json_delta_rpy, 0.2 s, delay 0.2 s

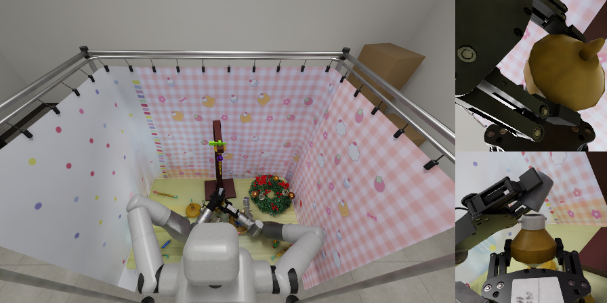R 417 6 168, 53 82 23, 79 -37 -49, 57. L 454 3 233, 88 -48 6, 45 78 -43, 31. Camera -113 -31 1173, 69 0 -72, 0 -100 1

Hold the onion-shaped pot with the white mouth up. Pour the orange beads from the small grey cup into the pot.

{"right": {"grip": 0.65}, "left": {"position": {"x": 0.4, "y": 0.3, "z": 1.6}, "grip": 0.27}}
